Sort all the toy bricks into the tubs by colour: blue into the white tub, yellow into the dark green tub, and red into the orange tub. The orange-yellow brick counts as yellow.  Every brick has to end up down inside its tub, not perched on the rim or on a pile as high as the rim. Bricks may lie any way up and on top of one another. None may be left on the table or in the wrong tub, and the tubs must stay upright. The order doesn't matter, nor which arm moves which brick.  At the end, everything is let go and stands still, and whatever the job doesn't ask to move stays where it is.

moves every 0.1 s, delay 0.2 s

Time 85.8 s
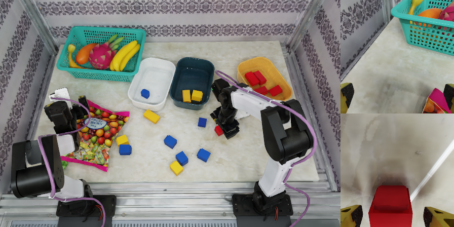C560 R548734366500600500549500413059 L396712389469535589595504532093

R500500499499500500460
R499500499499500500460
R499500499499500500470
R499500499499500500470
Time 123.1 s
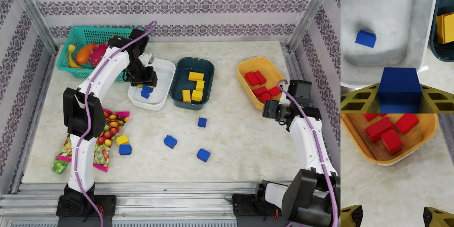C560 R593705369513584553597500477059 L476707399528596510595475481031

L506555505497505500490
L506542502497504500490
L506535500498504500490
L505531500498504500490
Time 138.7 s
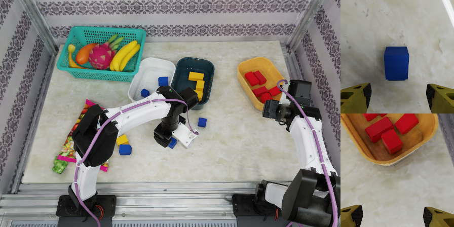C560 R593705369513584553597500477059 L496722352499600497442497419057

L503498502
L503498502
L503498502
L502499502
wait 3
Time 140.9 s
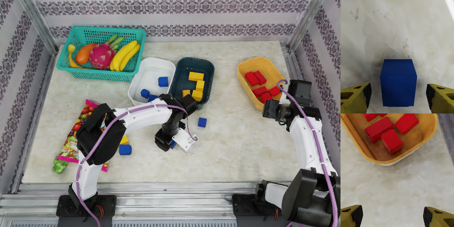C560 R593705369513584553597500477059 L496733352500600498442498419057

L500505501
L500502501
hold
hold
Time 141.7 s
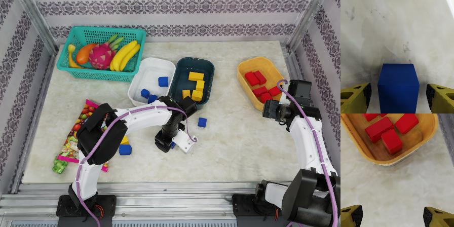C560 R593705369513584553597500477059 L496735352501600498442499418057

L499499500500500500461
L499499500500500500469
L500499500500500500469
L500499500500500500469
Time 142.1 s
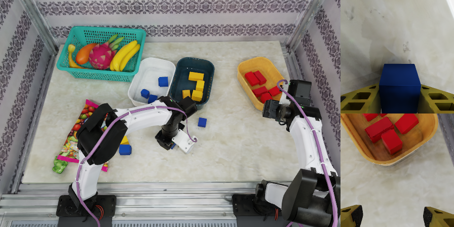C560 R593705369513584553597500477059 L496735352500600498442499418031

L497487499
L495475498499500501490
L493456499499499500490
L492438501499498499490
L496424514502493493490
L498419523504488488490
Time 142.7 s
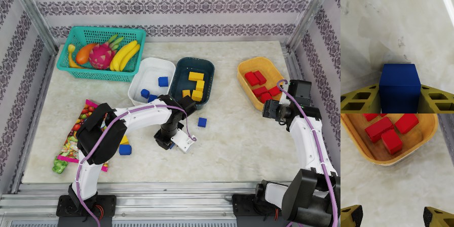C560 R593705369513584553597500477059 L494732352498600497443496418031

L494436539502481487490
L491456548499476486490
L489469563498471482490
L490480573498468478490
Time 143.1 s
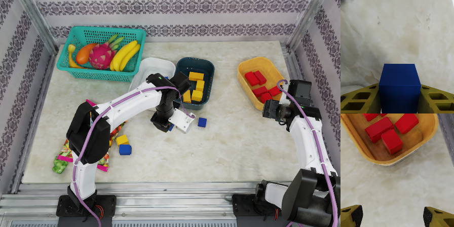C560 R593705369513584553597500477059 L493713365509600504456508411031

L491492577498469477490
L493496580499470476490
L500505576502477478490
L504512573504482481490
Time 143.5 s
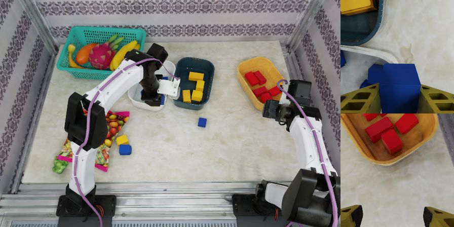C560 R593705369513584553597500477059 L484709389522597509492511401031

L511521556504490485490
L516525544505494488490
L517525524503498491490
L517523512501501493490
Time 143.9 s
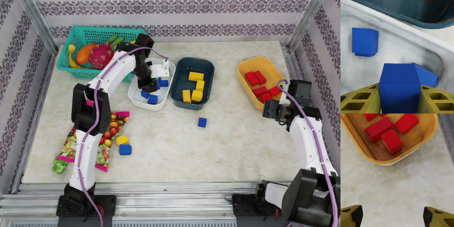C560 R593705369513584553597500477059 L480719408530594514514510402031

L514515507501501495490
L510513505501501497490
L510507504501501497490
L510503504501501497490
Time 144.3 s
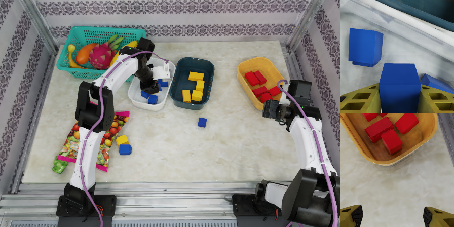C560 R593705369513584553597500477059 L481726412531594514516509402031

L510502504502501497490
L510501504502501497490
L510501504502501497515
L509501504501501497515
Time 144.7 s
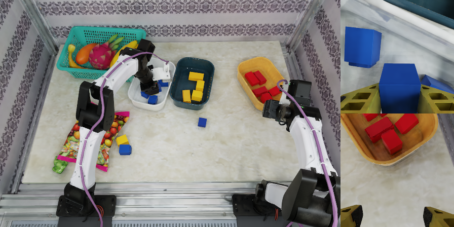C560 R593705369513584553597500477059 L481727412531594514517509402031

L508501503501501497514
L507500502
L506497502
L504496502
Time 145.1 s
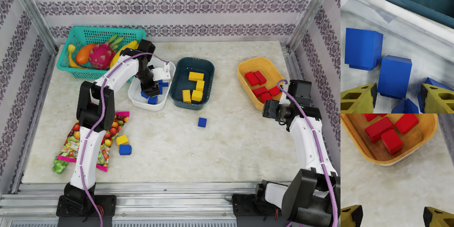C560 R593705369513584553597500477059 L481728412532594514517509402045

L503497501
L502497501
L501497501
L501497501
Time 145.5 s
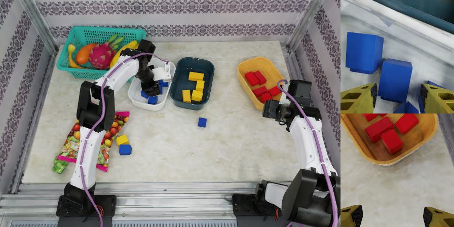C560 R593705369513584553597500477059 L482728413533593514517509402045

L501498502
L500498502
L500498501
hold
hold
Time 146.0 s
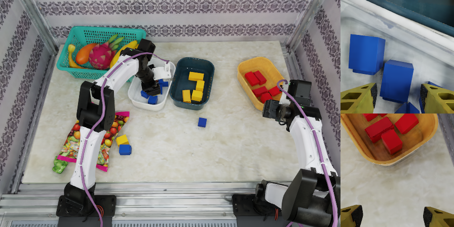C560 R593705369513584553597500477059 L483727413534593515517510402045

hold
L497488498
L495476497
L489464491501497501500
L484457482500494501500
L478456464498483503500
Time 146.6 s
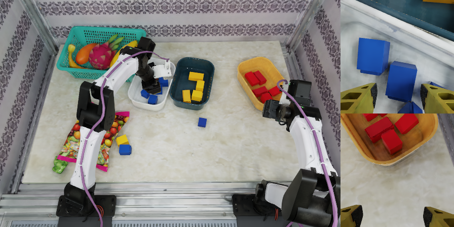C560 R593705369513584553597500477059 L483725414535592517517512402045

L474452452498472504500
L467460438496458506506
L464471431494448507506
L465484429495441507505
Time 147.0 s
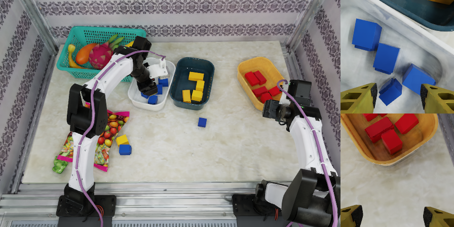C560 R593705369513584553597500477059 L478716404530594518532507406046

L464492432497437507500
L462497432500435507500
L460498431502434508500
L460499431505439508500
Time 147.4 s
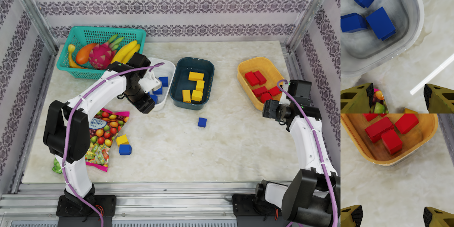C560 R593705369513584553597500477059 L470712380513597518574502433052

L461500430507443508500
L462505433506458507505
L464508437505470507505
L469510455504482506500
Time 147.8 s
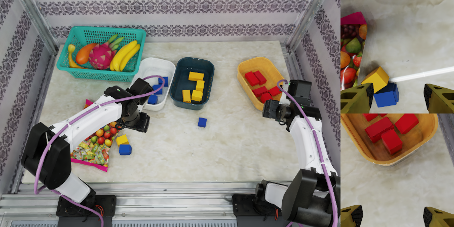C560 R593705369513584553597500477059 L463714358498597522598506480053

L474511469505490505500
L477514482501493507500
L479517488499496508500
L484511494500497507500
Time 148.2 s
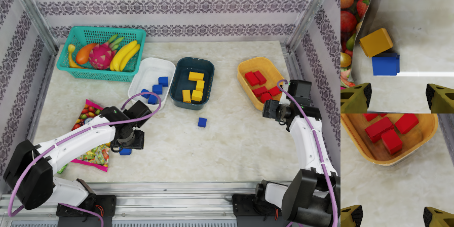C560 R593705369513584553597500477059 L458717344493597522600507497056

L485509495500498507500
L486506497501499506500
L486504497502499506500
L487504497502499505500
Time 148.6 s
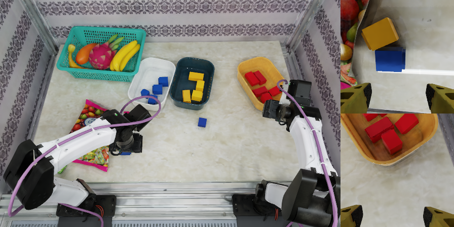C560 R593705369513584553597500477059 L457720342491598519600509499057

L487504497502499505500
L488502498502500505500
L492499500502500503500
L496497501
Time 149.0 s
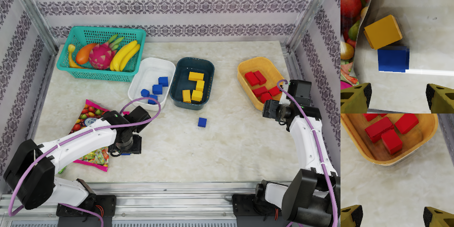C560 R593705369513584553597500477059 L455721341488598519599512500057

L497497500
L498498499
hold
hold
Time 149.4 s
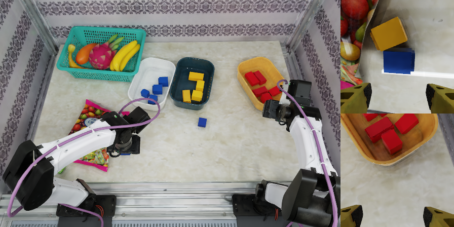C560 R593705369513584553597500477059 L454721342487597521599513500057

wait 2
L501503500
L502505502500500500500
L502506502
L502508502499500501500
L503507503
L504506503
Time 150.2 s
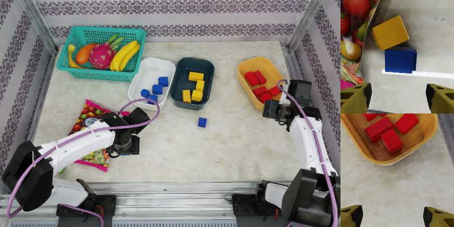C560 R593705369513584553597500477059 L454721341486597521599514500057

L504505503
L504505503
L504505503
L504505503
L503504503
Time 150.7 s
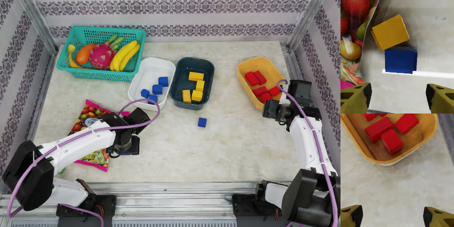C560 R593705369513584553597500477059 L454722341486597521599514500057

L503501502
L502500501
hold
hold
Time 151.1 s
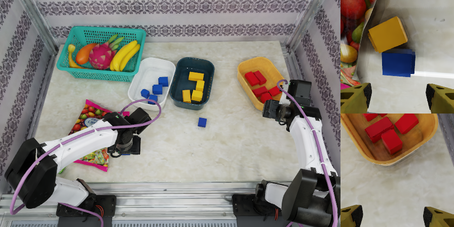C560 R593705369513584553597500477059 L454723342486597520599514500057

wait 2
L501504506502500498500
L502509510503500497500
L500516512503500497500
L499521511
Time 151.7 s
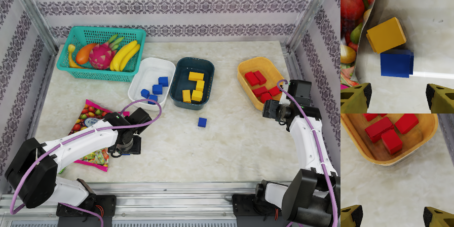C560 R593705369513584553597500477059 L455723342487597521599513500057

L496522509
L495522507500502500500
L496517504499503500500
L497513501498503501500
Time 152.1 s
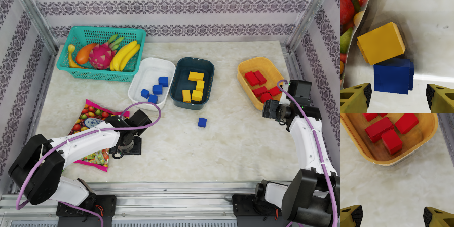C560 R593705369513584553597500477059 L454730344487597522599513502057

L498507500499503501500
L498504500
L498502500
L498502500
